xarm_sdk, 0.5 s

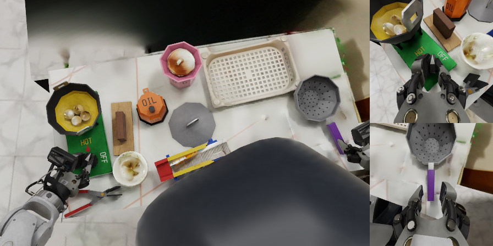R 120 -466 62, 72 3 -69, 3 -100 0, 43. L 394 225 47, 49 -66 -57, -80 -60 0, 14. Camera 181 19 1011, 19 -9 -98, -44 -90 0
right.set_servo_cartesian([120.0, -466.5, 62.5, -179.9, -46.2, 1.9])
right.set_gripper_position(304)
left.set_servo_cartesian([394.2, 225.0, 47.3, -179.7, -55.6, -53.7])
left.set_gripper_position(100)

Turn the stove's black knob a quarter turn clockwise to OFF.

right.set_servo_cartesian([120.0, -466.5, 62.5, -180.0, -46.3, 2.0])
right.set_gripper_position(310)
left.set_servo_cartesian([395.2, 226.8, 46.4, -179.2, -55.2, -75.9])
left.set_gripper_position(0)
